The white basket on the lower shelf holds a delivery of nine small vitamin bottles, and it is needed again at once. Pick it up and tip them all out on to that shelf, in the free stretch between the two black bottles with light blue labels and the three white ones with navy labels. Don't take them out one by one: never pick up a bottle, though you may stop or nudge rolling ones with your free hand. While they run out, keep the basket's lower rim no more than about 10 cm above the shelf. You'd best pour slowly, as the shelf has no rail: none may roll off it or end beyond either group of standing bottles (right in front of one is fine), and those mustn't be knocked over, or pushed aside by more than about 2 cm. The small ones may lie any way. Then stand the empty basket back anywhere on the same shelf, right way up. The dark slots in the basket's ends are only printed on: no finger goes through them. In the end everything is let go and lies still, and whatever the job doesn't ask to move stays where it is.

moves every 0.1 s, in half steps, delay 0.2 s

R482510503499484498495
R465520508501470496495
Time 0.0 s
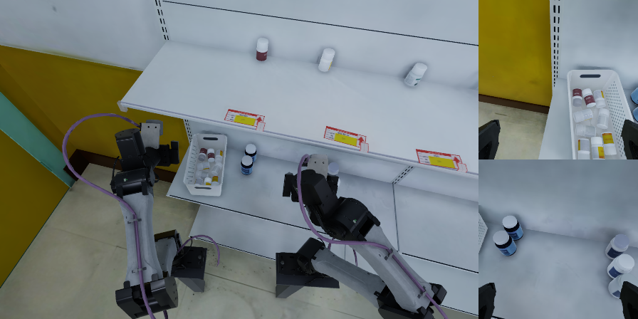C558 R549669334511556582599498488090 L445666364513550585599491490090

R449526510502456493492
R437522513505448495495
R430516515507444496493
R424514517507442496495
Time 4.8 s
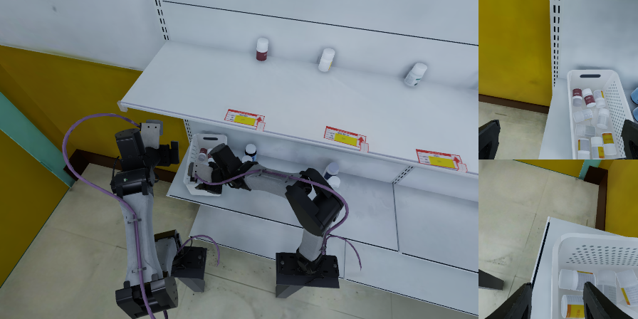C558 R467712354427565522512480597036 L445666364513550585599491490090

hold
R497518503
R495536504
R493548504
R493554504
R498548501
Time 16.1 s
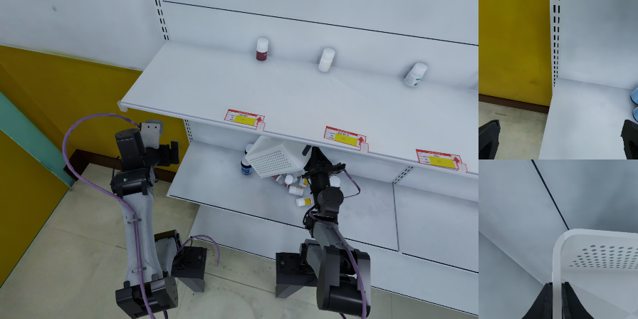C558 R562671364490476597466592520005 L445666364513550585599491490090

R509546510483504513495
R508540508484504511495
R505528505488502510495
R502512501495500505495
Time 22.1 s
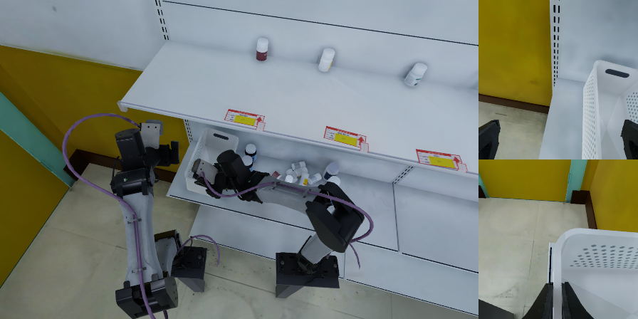C558 R467702349421553532531489594005 L445666364513550585599491490090

R477560521503500472495
R483566521502500479495
R494570514502498485495
R505560509503498489495
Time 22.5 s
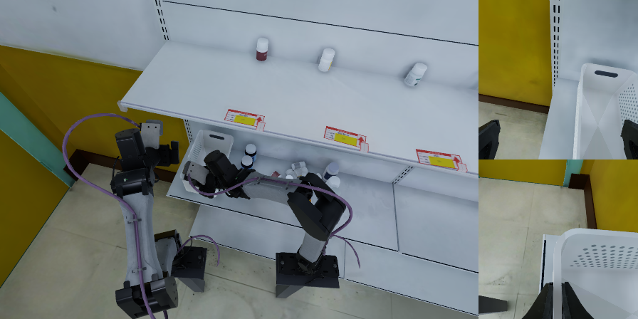C558 R461710352428561532529484594005 L445666364513550585599491490090

R504548507505498495495
R505540505503498495495
R505538503
R505532503503498495495
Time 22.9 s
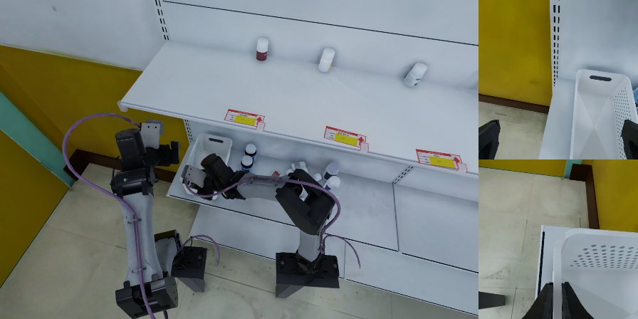C558 R461717353430563532528484594005 L445666364513550585599491490090

R506528500503498495495
R506524500502500493521
R508524500500500492521
R508524500500500492516
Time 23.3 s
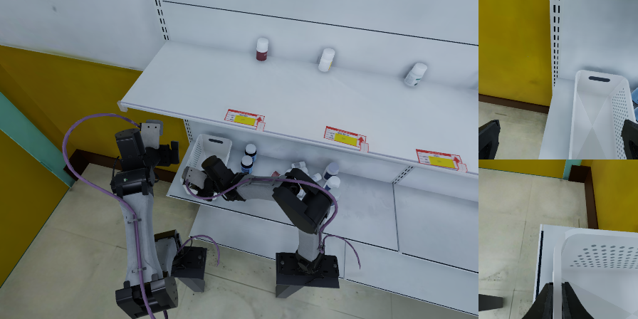C558 R460719354429562533529483594007 L445666364513550585599491490090

R512528497495498491500
R511530495495498491500
R510526493495498491500
R523486479494500493510
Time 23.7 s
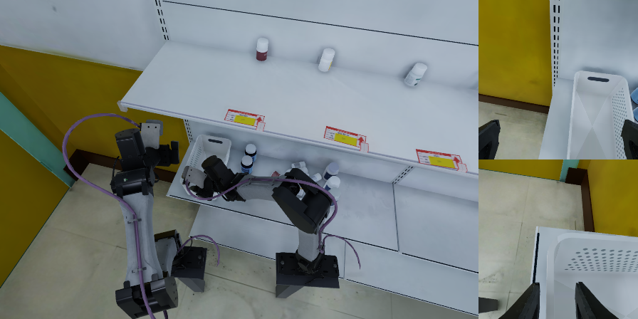C558 R460719355429561535529480594025 L445666364513550585599491490090

R537448467495500495510
R554416456497500497513
R563388451501500502508
R573396449501500502511
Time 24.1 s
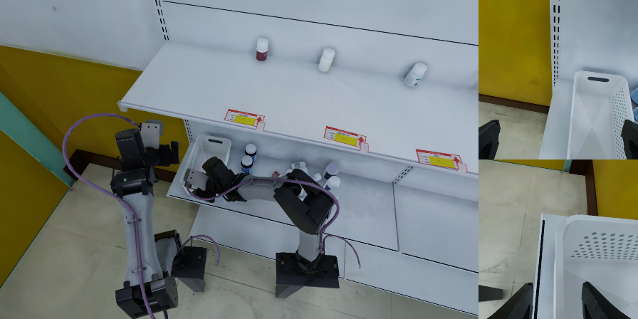C558 R463718352432565533527482594036 L445666364513550585599491490090

R582418442498500499507
R562460454494500493500
R540486472492500494500
R520504488492500494500
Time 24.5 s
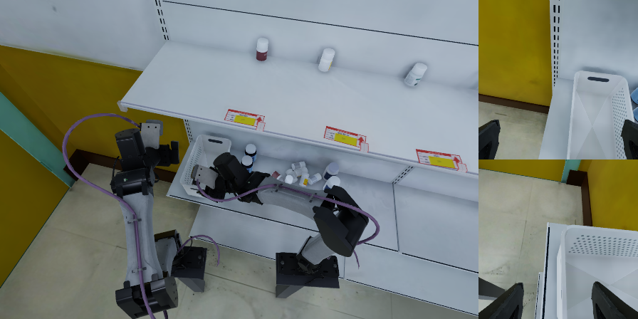C558 R472701345429562535528479594049 L445666364513550585599491490090

R512506492495500495500
R507500496
R505496496
R503494497
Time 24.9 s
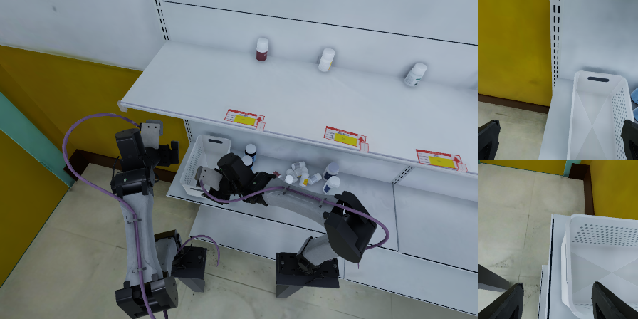C558 R476700343431565533527481594049 L445666364513550585599491490090

R501492498
R499492498
R499490498
R500492500
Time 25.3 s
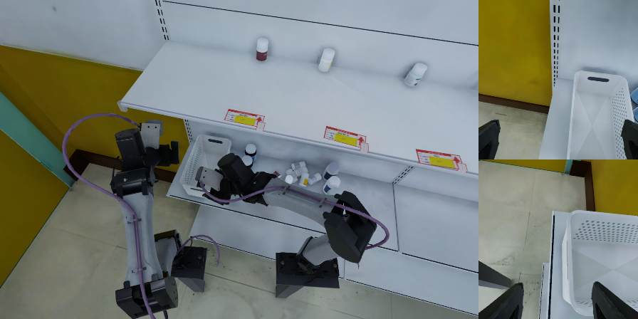C558 R476701342432566533527481594049 L445666364513550585599491490090

R500492500
R500496500
hold
hold
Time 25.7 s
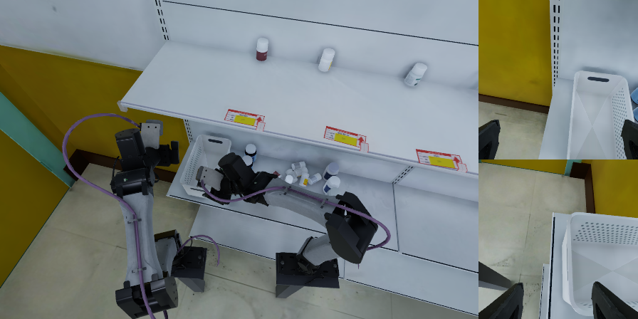C558 R476700342431565533527481594049 L445666364513550585599491490090

hold
hold
hold
hold
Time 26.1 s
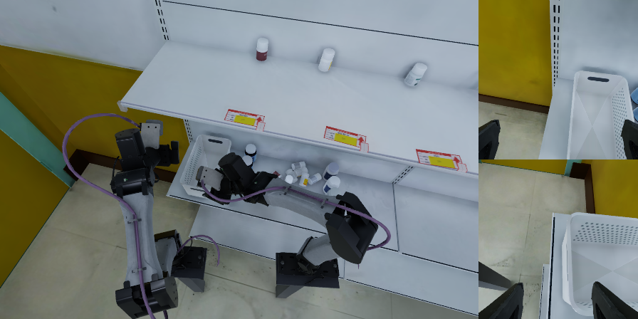C558 R476700342431565533527481594049 L445666364513550585599491490090

hold
hold
hold
hold
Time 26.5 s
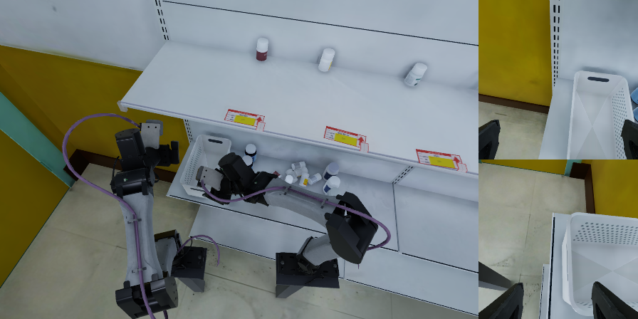C558 R476700342431565533527481594049 L445666364513550585599491490090

hold
hold
hold
hold
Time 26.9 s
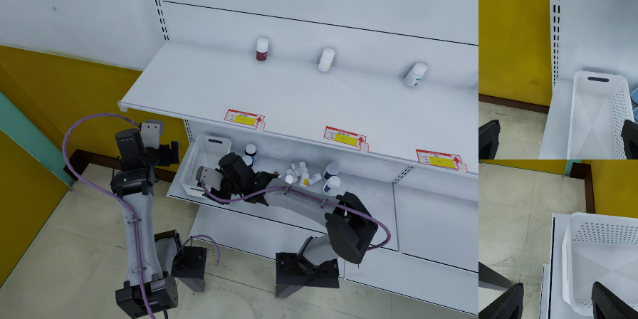C558 R476700342431565533527481594049 L445666364513550585599491490090

done
